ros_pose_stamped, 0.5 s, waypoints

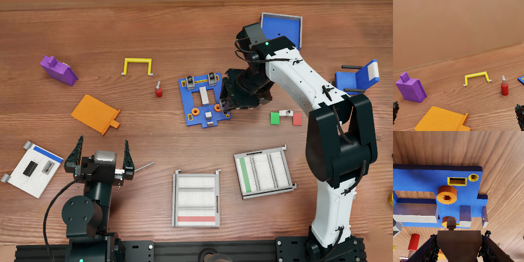R 380 -42 78, -8 45 -89, -98 -19 -1, 30. L 242 246 186, 100 -4 -8, -6 -97 -24, 90. Camera 18 46 899, 33 -1 -95, -3 -100 0
right_pose: {position: {x: 0.3798, y: -0.0418, z: 0.0783}, orientation: {x: -0.751, y: 0.619, z: 0.176, w: 0.151}}
right_gripper: {position: 0.0303}
left_pose: {position: {x: 0.2415, y: 0.2456, z: 0.1860}, orientation: {x: -0.726, y: 0.105, z: -0.676, w: 0.070}}
left_gripper: {position: 0.0898}

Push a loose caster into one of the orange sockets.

right_pose: {position: {x: 0.3844, y: -0.0314, z: 0.0703}, orientation: {x: -0.729, y: 0.627, z: 0.210, w: 0.176}}
right_gripper: {position: 0.0198}
left_pose: {position: {x: 0.2415, y: 0.2456, z: 0.1862}, orientation: {x: -0.726, y: 0.105, z: -0.676, w: 0.071}}
